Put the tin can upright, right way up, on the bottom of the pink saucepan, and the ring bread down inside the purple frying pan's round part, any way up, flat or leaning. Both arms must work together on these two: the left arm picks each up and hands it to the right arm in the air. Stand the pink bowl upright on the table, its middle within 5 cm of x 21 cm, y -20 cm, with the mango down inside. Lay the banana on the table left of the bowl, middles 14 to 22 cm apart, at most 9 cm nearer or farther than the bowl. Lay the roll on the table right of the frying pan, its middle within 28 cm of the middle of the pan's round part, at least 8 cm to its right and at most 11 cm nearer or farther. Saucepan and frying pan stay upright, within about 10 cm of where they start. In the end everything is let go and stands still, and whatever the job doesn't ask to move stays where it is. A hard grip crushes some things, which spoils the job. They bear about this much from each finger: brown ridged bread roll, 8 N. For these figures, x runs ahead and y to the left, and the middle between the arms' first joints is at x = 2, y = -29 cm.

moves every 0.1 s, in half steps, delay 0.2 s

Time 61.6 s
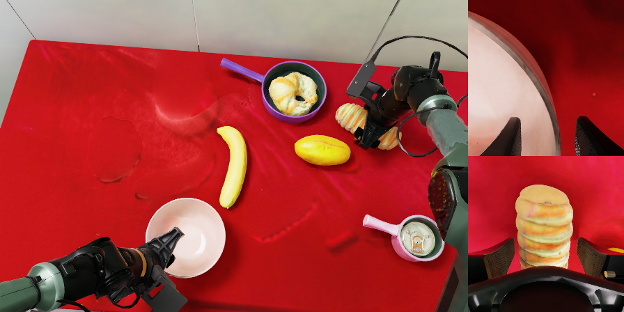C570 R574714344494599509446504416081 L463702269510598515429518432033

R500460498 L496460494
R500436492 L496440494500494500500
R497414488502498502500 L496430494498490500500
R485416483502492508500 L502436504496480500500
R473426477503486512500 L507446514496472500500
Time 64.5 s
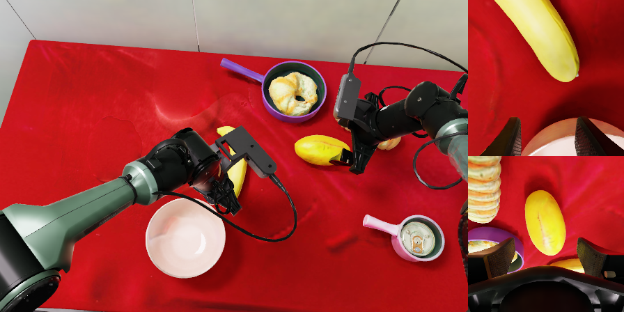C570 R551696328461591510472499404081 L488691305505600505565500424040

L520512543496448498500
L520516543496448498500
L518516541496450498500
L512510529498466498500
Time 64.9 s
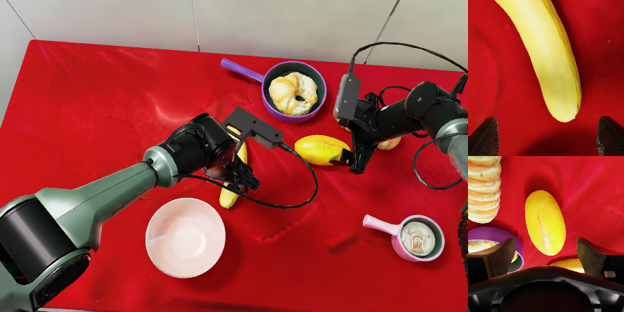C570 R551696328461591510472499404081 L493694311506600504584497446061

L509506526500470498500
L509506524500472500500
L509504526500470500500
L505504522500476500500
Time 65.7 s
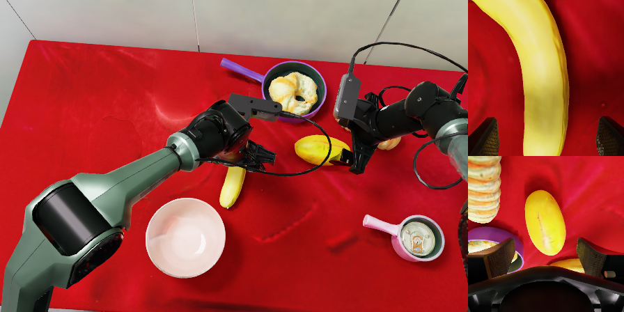C570 R551696328461591510472499404081 L499699319508600504597493476061

L503500516500482500500
L499498512500488500500
L496494506502494502500
L494492504
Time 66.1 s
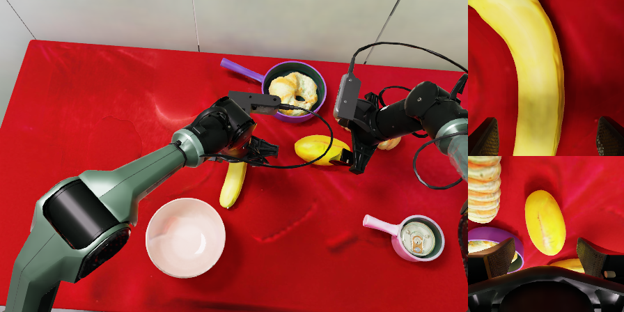C570 R551696328461591510472499404081 L500700321509600505598492485061

L494492504
L496492504
L496492502
L496492502
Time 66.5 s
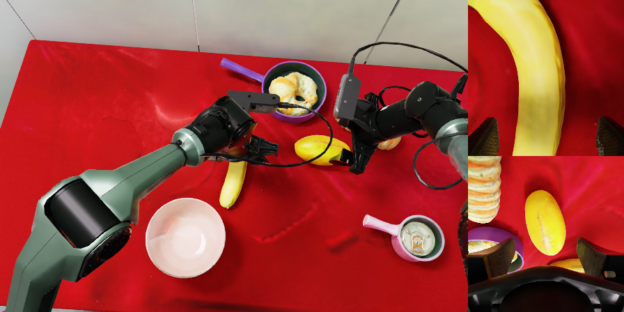C570 R551696328461591510472499404081 L500700321508600505599492486061

L498494502
L500494502
L502494500
L502494500
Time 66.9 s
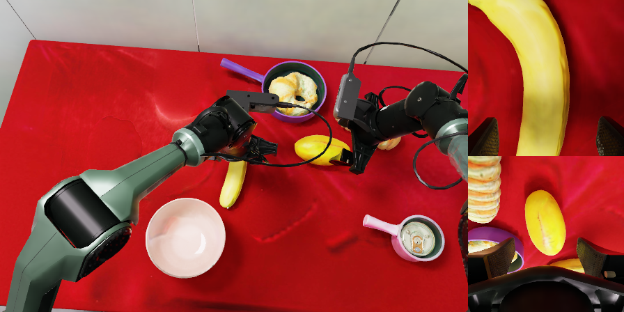C570 R551696328461591510472499404081 L499700322507600505599494486061

L502496500
L502496500
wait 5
R494514502 L502516500
R488528505 L502530502
R480548507 L504552504
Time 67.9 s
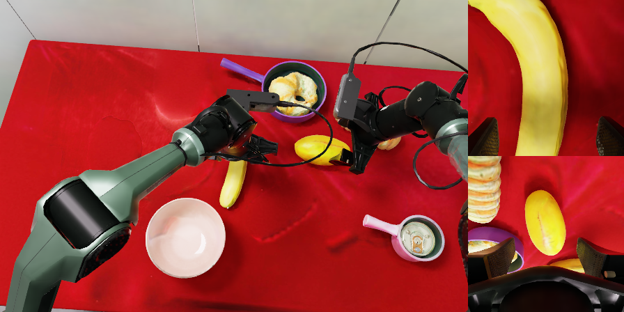C570 R551696328461591510472499404081 L499700322507600506599493486061

R474564507 L506572506
R474568505 L504578504
R478562505 L502572502
R484550505 L500556500
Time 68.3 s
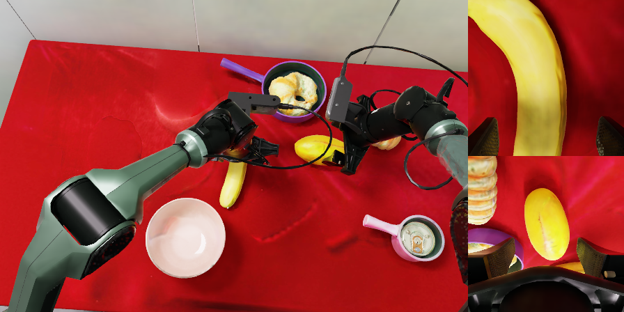C570 R548702329461591511472500404081 L501705323508599506599493486061

R488540503 L500544500
R492528500498500500495 L498532500500498500495
R496518498498500500495 L498524498498498500495
R498514496498500500492 L496520498498500500492
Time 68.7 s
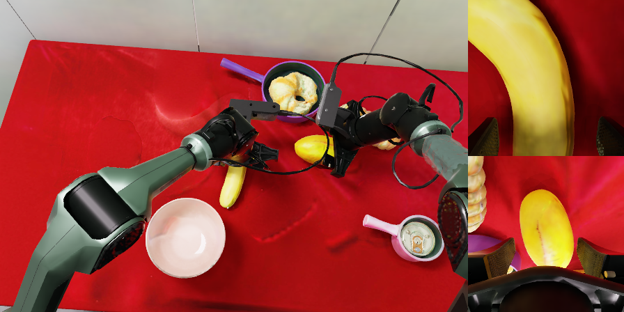C570 R545708330461591511472500404080 L501711323508599506599493486060

R500514496498498500492 L496520498498500500492
R500514496498498500492 L496520498498500500492
R500512496498500500492 L496520498498500500492
R500510498498500500492 L496516498498500500492
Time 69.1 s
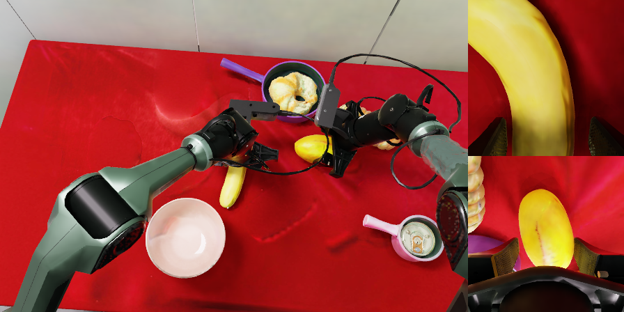C570 R545709330460591512472500404070 L501712323508599506599493487050

R500508498498500500492 L496510498498500500492
R500506498498500500492 L498504500500500500492
R500504498498500500492 L500502500500500500492
R500502500500500500492 L500500500500500500492
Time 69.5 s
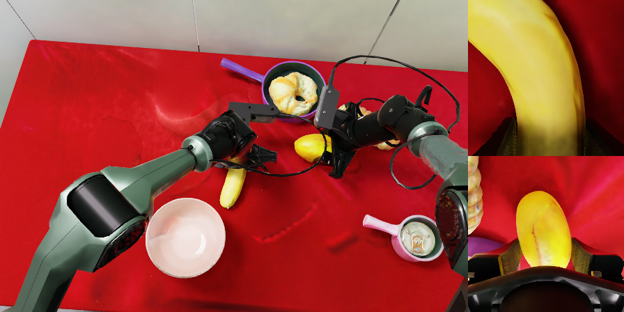C570 R545710330460591511472500404061 L501714323508600506599493487039

R500502500500500500492 L500500500500500500492
R500502500500500500492 L500500500500500500495
R502502500500500500506 L500500500500500500506
hold
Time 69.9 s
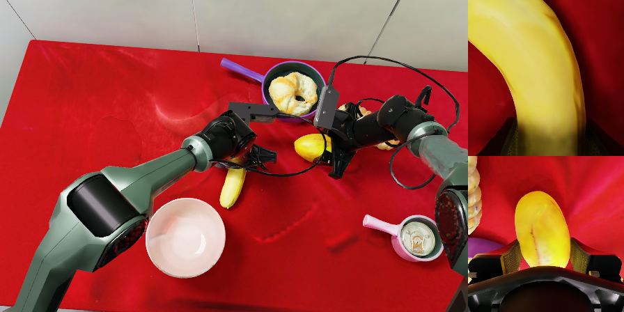C570 R545710330460591511472499404058 L500714323508600506599493487036

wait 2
R500488500 L500488500
R500476500 L500476500
R502460500 L500460498
R502444500 L498444498
R502432502 L500432500
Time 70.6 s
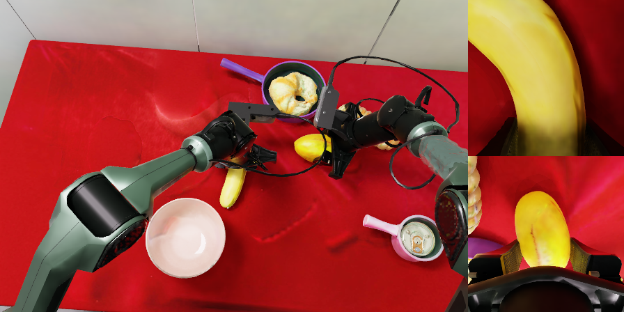C570 R545710330460591511472499404058 L500714323508600506599493487036

R502428506 L502432502
R500442508 L504450500
R500460506 L504466500
R500470506 L502478498
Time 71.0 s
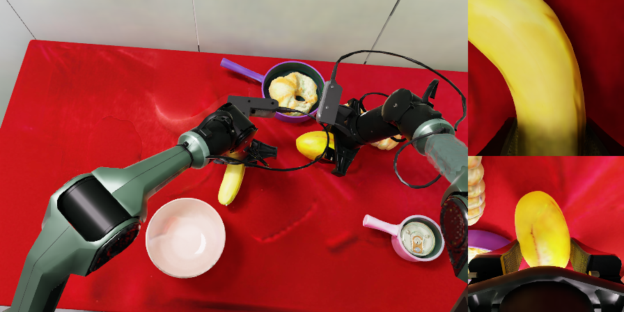C570 R545704329460591510472498404058 L500707323507600506599494487036

R500474506 L502480498
R500474506 L504480500
R500474506 L504480500
R500478506 L504484500
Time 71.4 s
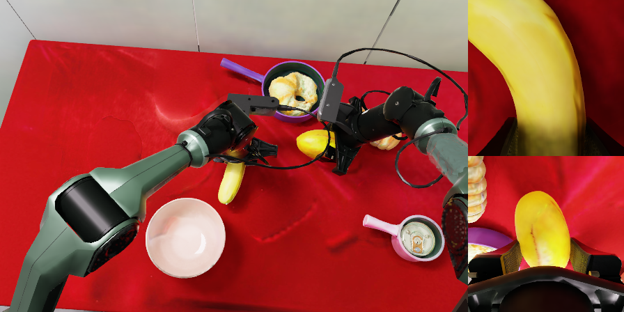C570 R545702329460591510471498404058 L500705323507600506599494487036

R500486504 L502488500
R500492502 L502494500
hold
hold
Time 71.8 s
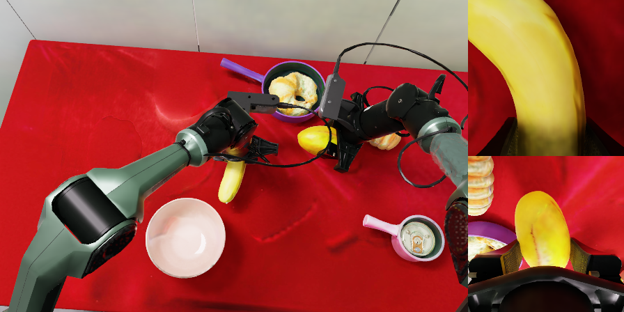C570 R545699330460591511472500404058 L500703323508600506599493487036

hold
hold
R477496483496500498500 L475502511500496500500
R454490469494502496500 L447504527502490500500
R456492468494502496500 L451504525502490500500
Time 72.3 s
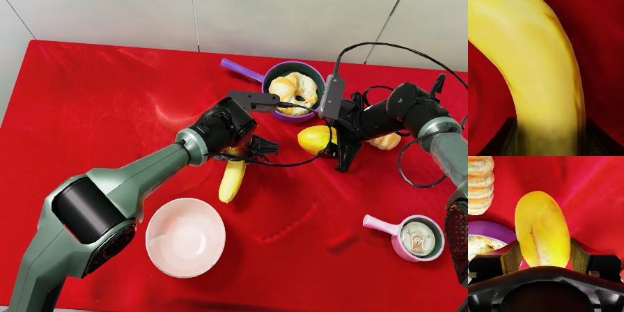C570 R545699330461591511472500404058 L500703323508600506599493487037

R452494459492502496500 L438506534502486498500
R447496455492504496500 L430506536504486498500
R439494447494504494500 L422506536506486498500
R454498461496504496500 L442506529506490498500
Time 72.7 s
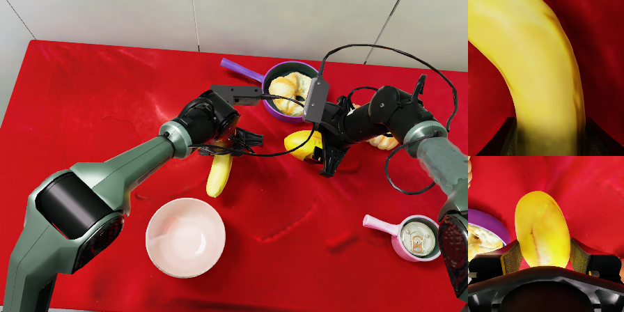C570 R537696325462592509472497404058 L492703326507600506600493493037

R454498463498504496500 L439506519504490498500
R450496461498504496500 L433506512504490500500
R441492453498504494500 L420506508502490500500
R454496465 L440506507502492500500
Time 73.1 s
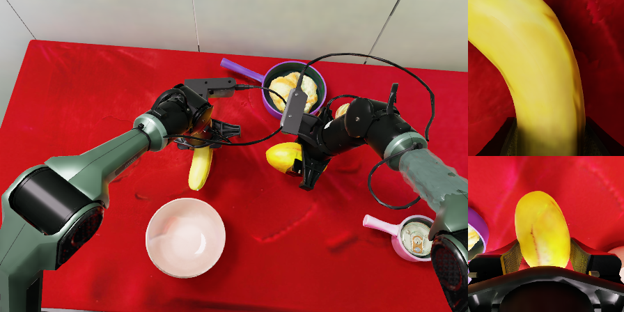C570 R527694318464593506471495404058 L481703330508599508600492500037

R454496465 L438506497502492500500
R450496461 L429508486502490500500
R441494455502504498500 L419508479500490502500
R454496465 L437508486502492502500
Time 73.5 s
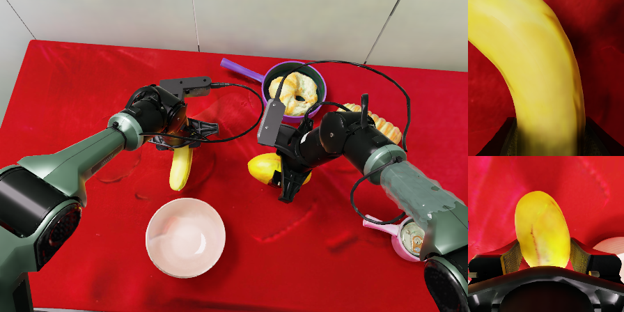C570 R518692311466594505471495404058 L470703329507599508600492505037

R454496467 L439508481502492502500
R448494463 L435508476502492500500
R440492457504502500500 L422508468500492502500
R454496467 L439508477502494502500
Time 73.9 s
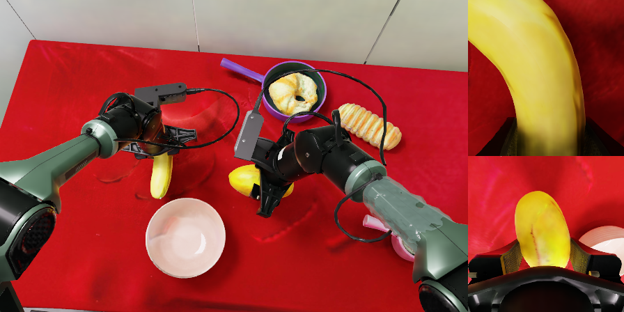C570 R509690305467594506470495405058 L460704325506600507599493511037

R454496467 L444508471502494502500
R446494463504502502500 L446508461502496500500
R438490457 L437510451500496502500
R452492469 L452508465
